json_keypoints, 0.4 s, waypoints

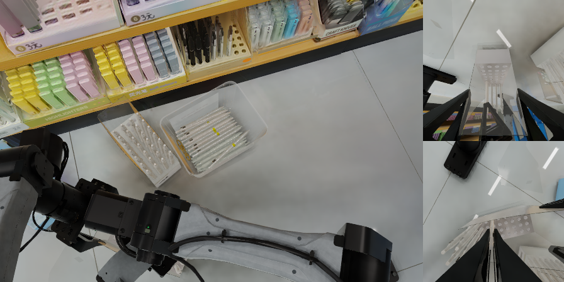R 177 110 129, -17 29 -94, 84 54 2, 8. L 258 172 124, -32 -34 -88, 74 -68 -1, 76. Camera 150 -3 792, 30 -10 -95, -30 -95 0
{"right": {"points": [197.0, 75.1, 242.3, 165.3, 102.9, 129.0, 188.9, 117.9, 129.6]}, "left": {"points": [297.4, 213.4, 230.2, 293.9, 139.9, 123.9, 223.1, 204.7, 124.8]}}

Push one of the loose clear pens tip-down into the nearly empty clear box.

{"right": {"points": [198.5, 74.8, 233.5, 169.8, 103.8, 120.2, 186.6, 114.7, 120.5]}, "left": {"points": [297.6, 213.5, 230.3, 291.6, 142.1, 124.1, 225.7, 202.6, 124.9]}}
